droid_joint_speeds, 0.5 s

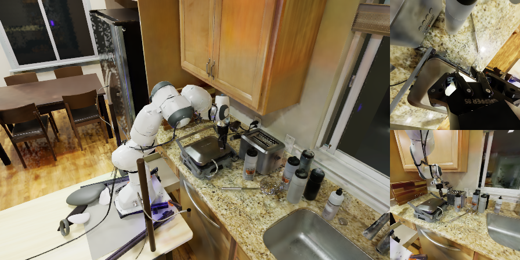R joints -66 29 72 -123 -46 118 -94, 533 -26 188, -7 -22 -97, -80 -58 18, 39. Camera -223 -925 1085, 44 72 -54, 85 -52 0

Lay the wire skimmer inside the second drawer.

[-0.37, 0.09, 0.06, -0.10, -0.10, 0.19, -0.38, 0.54]
